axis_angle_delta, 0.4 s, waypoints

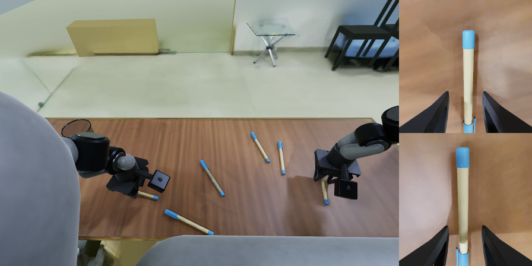R 388 -310 12, -2 1 -100, 25 97 0, 35. L 344 246 16, 1 -1 -100, -96 27 -1, 35. Base. Camera 66 61 538, 70 1 -72, 1 -100 0

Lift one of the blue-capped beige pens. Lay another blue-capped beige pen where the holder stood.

right position: 0.3 -0.2 0.0; rotation: -0.39 -0.90 -0.18 0.7; gripper: 0.0
left position: 0.1 0.0 -0.2; rotation: 0.56 -0.42 -0.71 0.2; gripper: 0.0
